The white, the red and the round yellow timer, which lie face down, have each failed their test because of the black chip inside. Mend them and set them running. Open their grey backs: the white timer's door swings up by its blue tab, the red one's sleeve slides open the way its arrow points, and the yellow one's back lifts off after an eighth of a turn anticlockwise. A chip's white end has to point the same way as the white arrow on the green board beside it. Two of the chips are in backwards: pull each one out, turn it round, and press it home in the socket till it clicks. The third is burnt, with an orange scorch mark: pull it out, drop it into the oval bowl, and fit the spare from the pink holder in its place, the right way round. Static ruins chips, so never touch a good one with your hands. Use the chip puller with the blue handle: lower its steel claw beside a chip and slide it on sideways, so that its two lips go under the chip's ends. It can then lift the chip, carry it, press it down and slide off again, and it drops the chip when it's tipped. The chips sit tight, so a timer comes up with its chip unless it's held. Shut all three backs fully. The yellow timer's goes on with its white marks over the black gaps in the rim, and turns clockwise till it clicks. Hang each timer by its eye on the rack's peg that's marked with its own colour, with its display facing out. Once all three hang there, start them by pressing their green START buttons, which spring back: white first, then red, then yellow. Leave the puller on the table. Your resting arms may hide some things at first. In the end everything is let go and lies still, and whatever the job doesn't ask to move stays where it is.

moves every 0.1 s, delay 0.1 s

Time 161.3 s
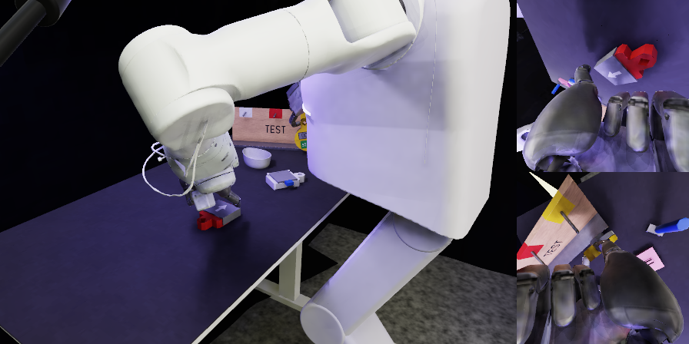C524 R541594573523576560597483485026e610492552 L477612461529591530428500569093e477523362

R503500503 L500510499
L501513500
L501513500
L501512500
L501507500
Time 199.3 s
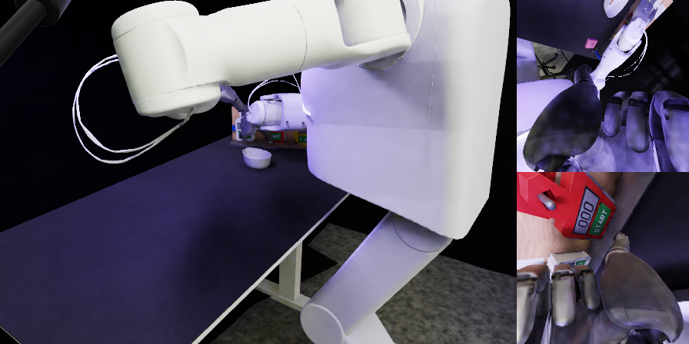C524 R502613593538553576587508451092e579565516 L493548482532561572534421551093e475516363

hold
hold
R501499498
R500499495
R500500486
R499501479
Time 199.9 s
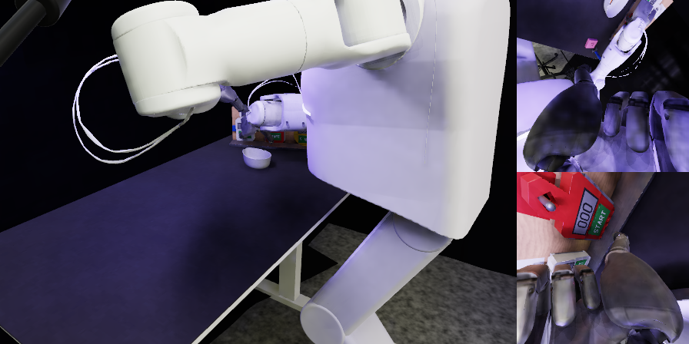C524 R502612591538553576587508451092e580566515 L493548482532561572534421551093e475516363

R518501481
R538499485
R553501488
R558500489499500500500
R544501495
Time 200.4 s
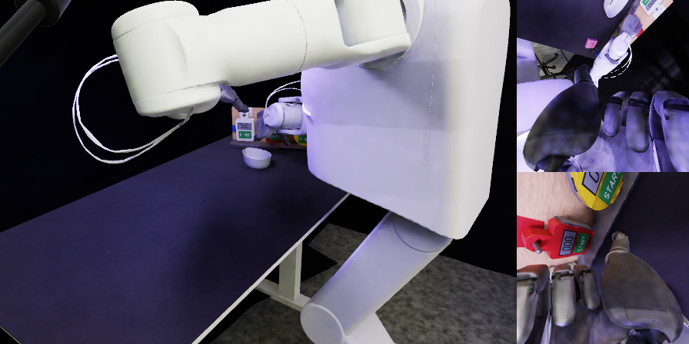C524 R519612583538553576587508451092e597572512 L493548482532561572534421551093e475516363

R526501502e522503492
R511500504e507503493
R503501503
hold
hold
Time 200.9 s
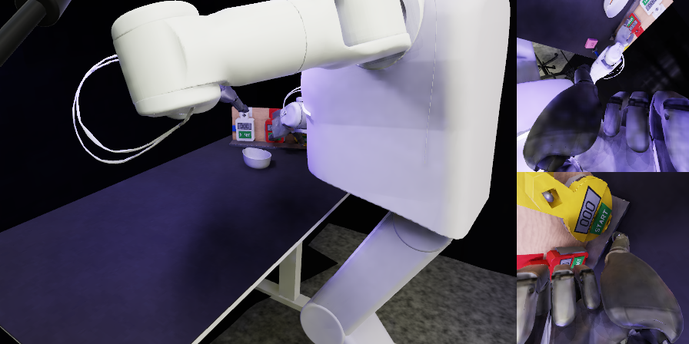C524 R529612584538553575586508450092e608573510 L493548482532561572534421551093e475516363

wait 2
R500500501
R500500503
R501501504
R501501504
R501500504
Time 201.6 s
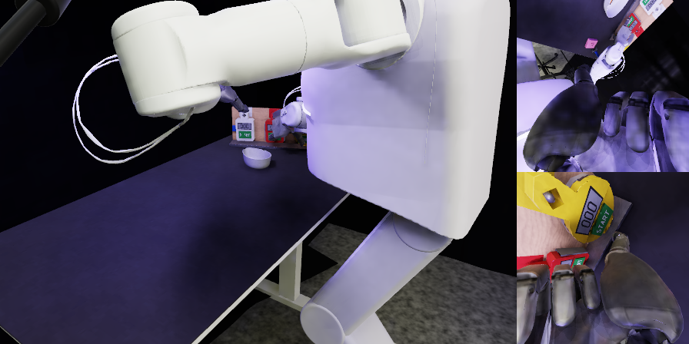C524 R529612585538554575587507451092e608573511 L493548482532561572534421551093e475516363

R500499503
R500500503
R501500504499500500500
R501500504
R501500503
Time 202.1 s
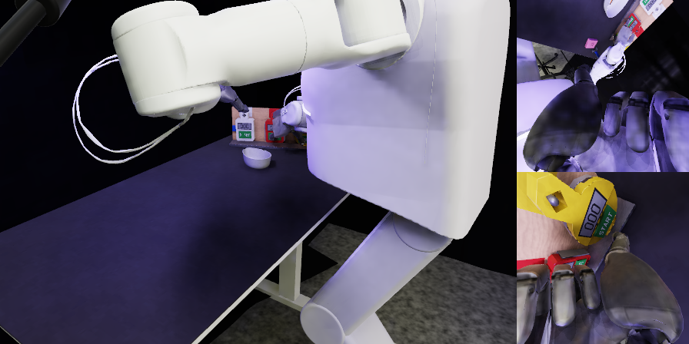C524 R530612587538554575587507451092e608573511 L493548482532561572534421551093e475516363

R501501503
R501500504
R500500503
R501500502
R501499502
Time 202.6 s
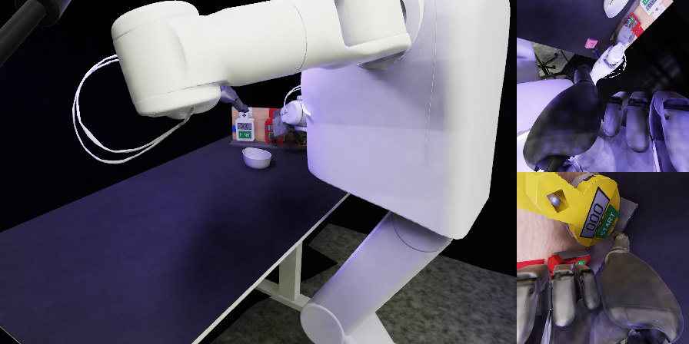C524 R529613588538555575587507451092e608573512 L493548482532561572534421551093e475516363

R501499502
R501499501
R502499501
R502499502
R501499502
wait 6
R501499498
R500499495
R500500486
R499500479
R518501478
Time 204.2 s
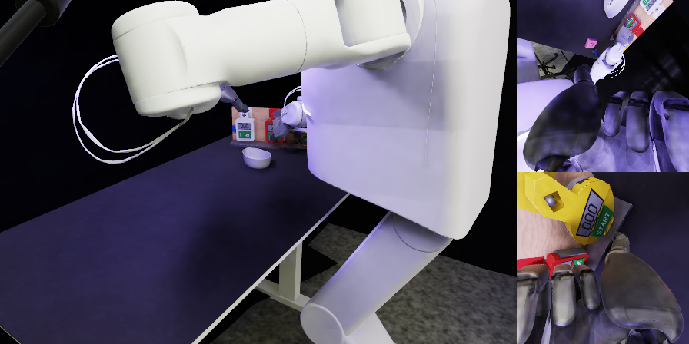C524 R530612584538554575587507450092e610573510 L493548482532561572534421551093e475516363

R538500479
R552501480
R557501480e552494473
R542501489e536495477
R526501497
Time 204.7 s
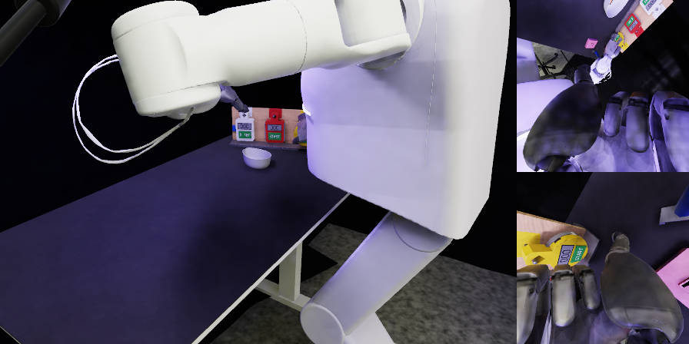C524 R551612574538554575587507450092e629572501 L493548482532561572534421551093e475516363

R512500503
R503500504
R500500502
hold
hold
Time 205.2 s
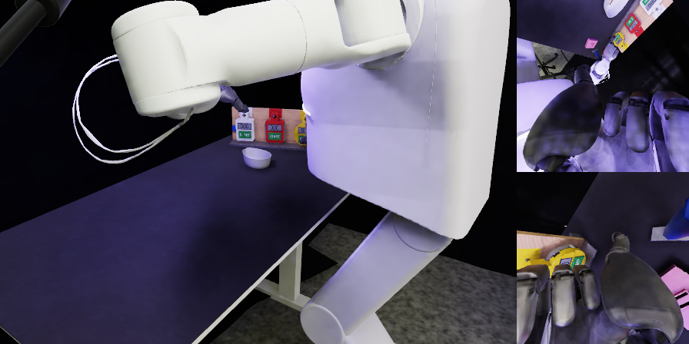C524 R556612575538554575587507450092e634571499 L493548482532561572534421551093e475516363

hold
R500500502
R500500503
R500500503
R500500503
R500500504
R501500503
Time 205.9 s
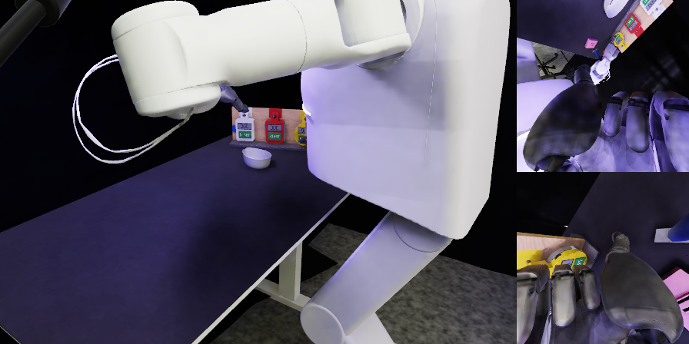C524 R556612577538554575587507450092e634571500 L493548482532561572534421551093e475516363

R501500503
R500500503
R500500503
R501500503
R501500504
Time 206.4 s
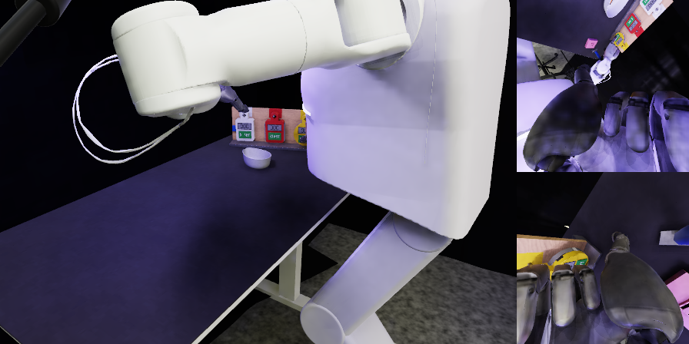C524 R557612578538554575587507451092e634571501 L493548482532561572534421551093e475516363

R500500504e497502497
R500500502e497502496
hold
hold
hold
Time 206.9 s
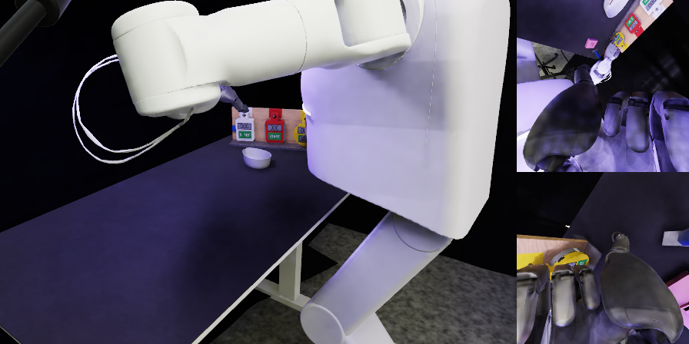C524 R557612579538555575587507451092e633571500 L493548482532561572534421551093e475516363

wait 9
R501500499
R501499496
R499497489
R496496483
R489487482
R483478483
R477474484
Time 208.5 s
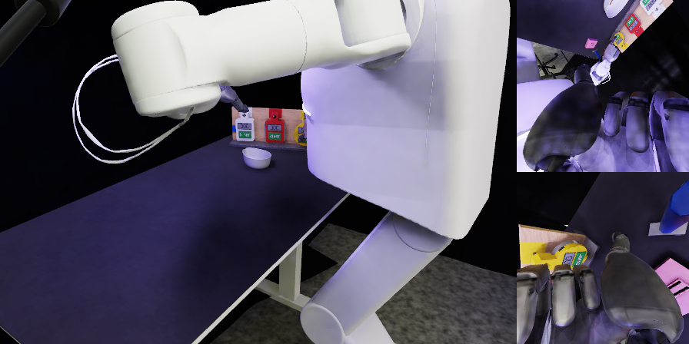C524 R553608572538554575587507451092e632572499 L493548482532561572534421551093e475516363

R475473484
R470475486
R465478488
R468481490e468507505
R473484492e471505502
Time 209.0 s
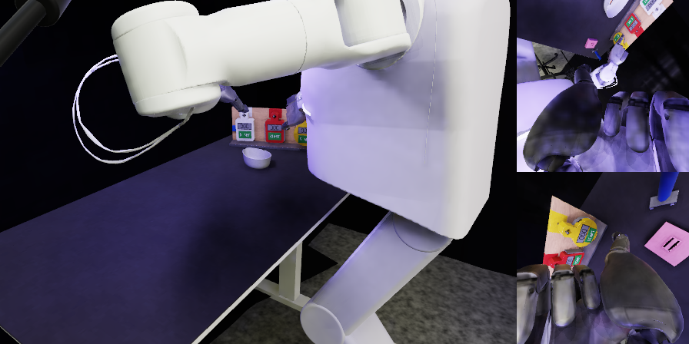C524 R538595565538554575587507451092e621573506 L493548482532561572534421551093e475516363

R481491494
R489494497
R495498499
R499499500
hold
